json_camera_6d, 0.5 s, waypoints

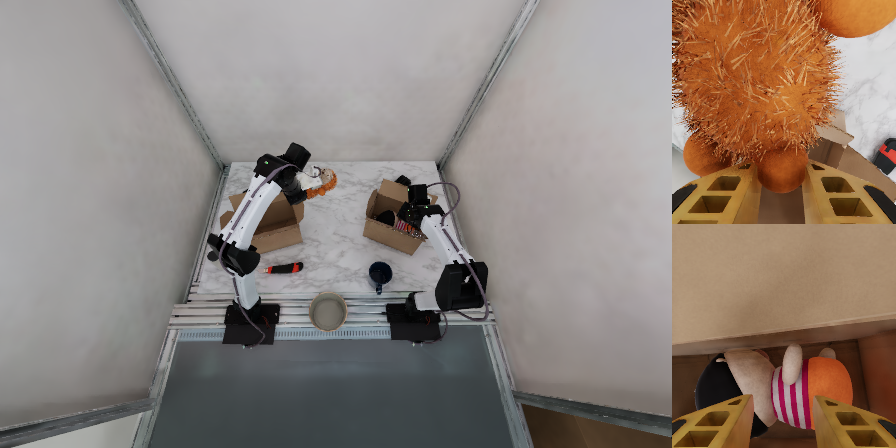R 290 -33 980, 10 -2 100, 85 52 -7, 34. L -137 -105 861, 4 13 99, 47 87 -13, 21. Camera 984, 1 -49 -87
{"right": {"position": [0.290, -0.033, 0.980], "rotation": [0.518, -0.853, -0.066, 0.850, 0.522, -0.073], "gripper": 0.034}, "left": {"position": [-0.137, -0.105, 0.861], "rotation": [0.882, -0.471, 0.030, 0.470, 0.873, -0.133], "gripper": 0.021}}

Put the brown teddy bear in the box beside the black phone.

{"right": {"position": [0.291, -0.087, 0.891], "rotation": [0.520, -0.848, -0.098, 0.849, 0.526, -0.049], "gripper": 0.035}, "left": {"position": [-0.274, -0.075, 0.835], "rotation": [0.967, -0.254, -0.026, 0.241, 0.941, -0.239], "gripper": 0.000}}
